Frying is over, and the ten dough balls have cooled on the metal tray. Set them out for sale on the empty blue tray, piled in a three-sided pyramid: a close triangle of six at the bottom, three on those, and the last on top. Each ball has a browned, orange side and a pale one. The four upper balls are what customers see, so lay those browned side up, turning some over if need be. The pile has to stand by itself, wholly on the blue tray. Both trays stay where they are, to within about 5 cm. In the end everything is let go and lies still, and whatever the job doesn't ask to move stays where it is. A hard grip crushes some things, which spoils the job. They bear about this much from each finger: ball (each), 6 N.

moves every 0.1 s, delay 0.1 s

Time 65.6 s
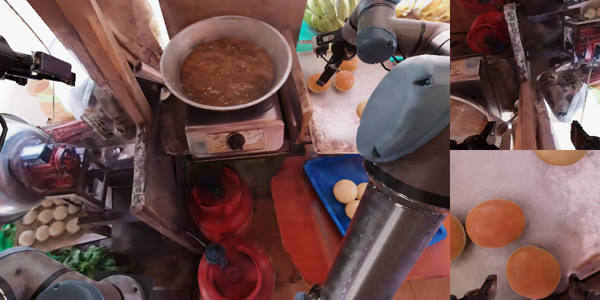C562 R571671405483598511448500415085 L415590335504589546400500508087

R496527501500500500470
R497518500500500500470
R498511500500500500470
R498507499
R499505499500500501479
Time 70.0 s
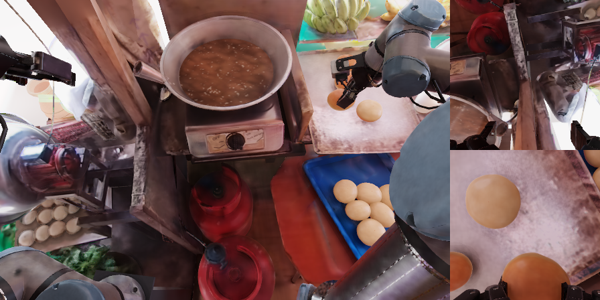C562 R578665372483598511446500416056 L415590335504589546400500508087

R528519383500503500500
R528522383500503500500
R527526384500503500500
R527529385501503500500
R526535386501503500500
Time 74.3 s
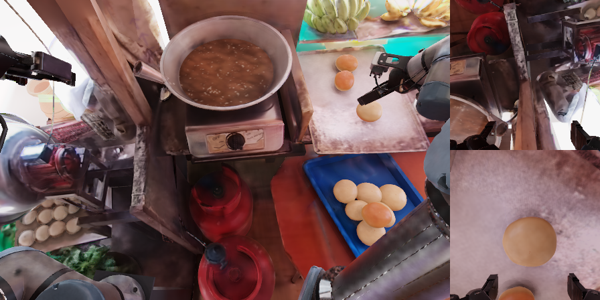C562 R600665384479592534415500448083 L415590335504589546400500508087

R497495608505511503500
R496499598505509503500
R496504577504507502500
R496509559503505501500
R496508538502503501500
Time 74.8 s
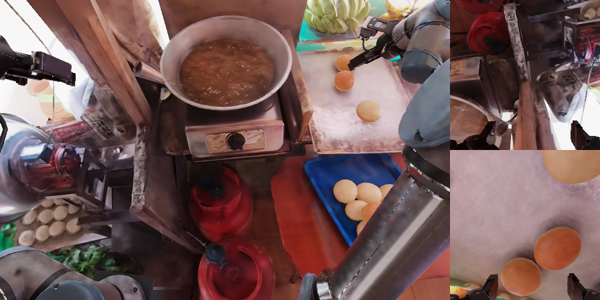C562 R599664415481589541409500458083 L415590335504589546400500508087

R497507523
R498505513
R499503507
R499502504
R499501502
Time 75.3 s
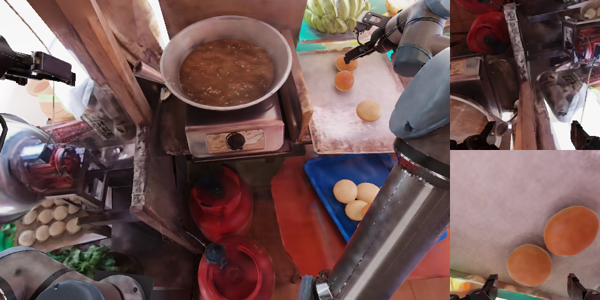C562 R599665422481588543408500460083 L415590335504589546400500508087

hold
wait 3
R499509503502500501500
R498518506504500502500
R496531511508500503500
R495540515511500505500
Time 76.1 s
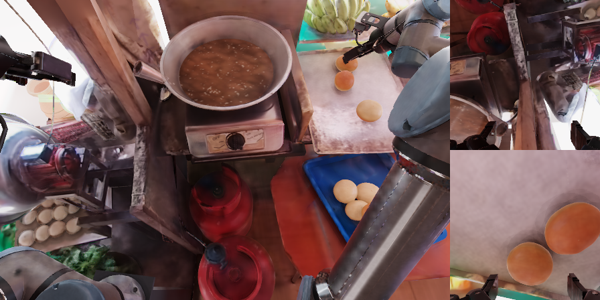C562 R598667424480587545409500460083 L415590335504589546400500508087

R494539516510501505500
R494536515509500504500
R496526510506500503473
R497517506504500502473
R499510503502500501473
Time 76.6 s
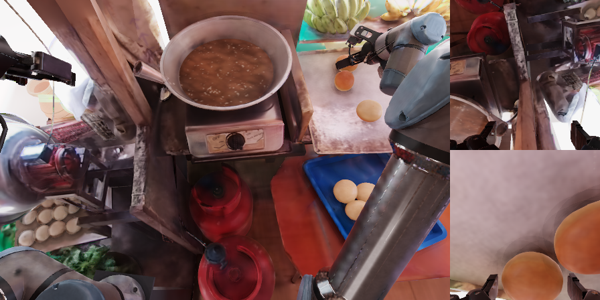C562 R597677428477582553409500460083 L415590335504589546400500508087

R500506501
R500504500500501500482
R500504500
R501497497
R503491494
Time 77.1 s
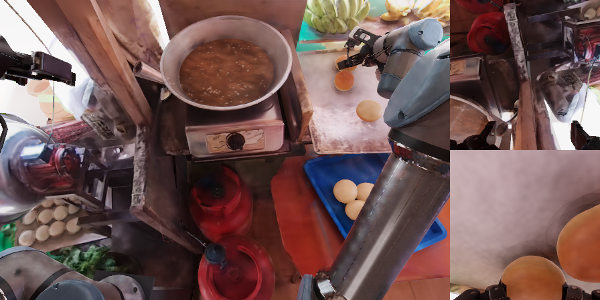C562 R596679429476581554408500460055 L415590335504589546400500508087

R505478487
R509464481
R511457478
R511454476
R509460479
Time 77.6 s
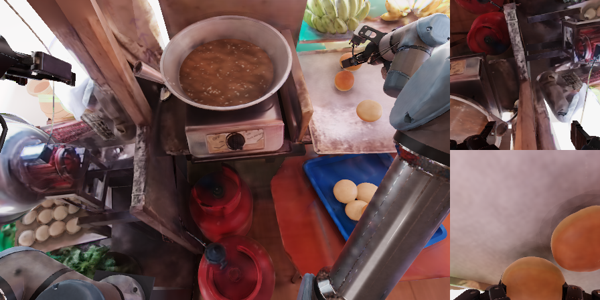C562 R598673425477581554408500460055 L415590335504589546400500508087

R507466483
R505476488
R503484493
R502490496
R501493498
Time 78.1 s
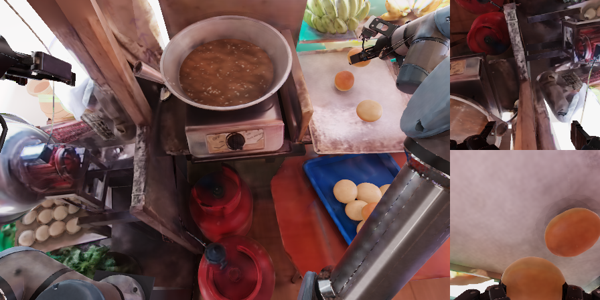C562 R600665421477581554408500460055 L415590335504589546400500508087

R501495499
R500496499
R500497499
R500498499
hold
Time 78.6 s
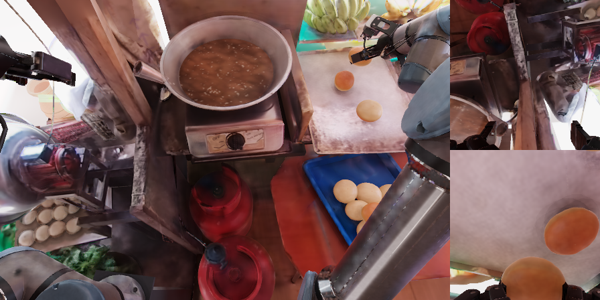C562 R600663420477581554408500460055 L415590335504589546400500508087

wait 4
R499500491500499500500
R498499481
R496497457500496500500
R493494436500494500500
R491493414499492500500
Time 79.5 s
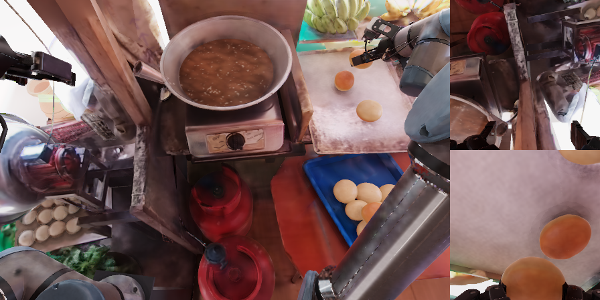C562 R600663415476581553409500459055 L415590335504589546400500508087

R489492399499490500500
R488493389499489500500
R487494384499487499500
R486497382499486499500
R486501381499486499500
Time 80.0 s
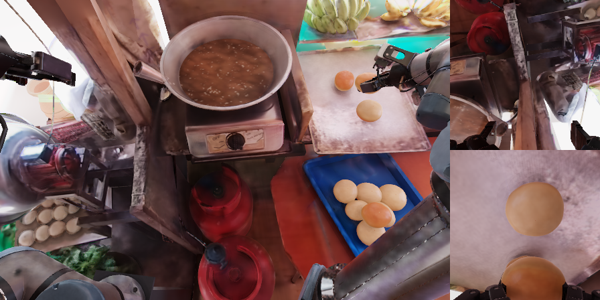C562 R597660386471582550414500450055 L415590335504589546400500508087

R486508381499486499500
R486514382499486500500
R486524384499486500500
R486533386499485500500
R486545391500486500500
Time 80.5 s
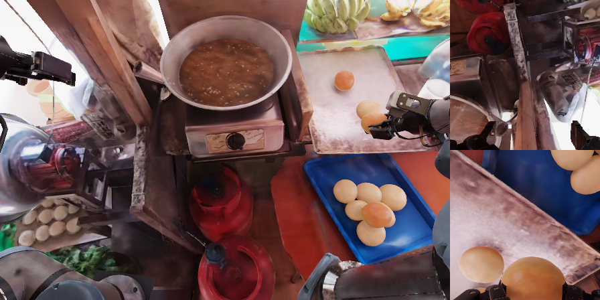C562 R593663350465583544422500438055 L415590335504589546400500508087

R486555396500486500500
R487564409500488500500
R489571420500490499500
R491569443500492499500
R494565462500495500500
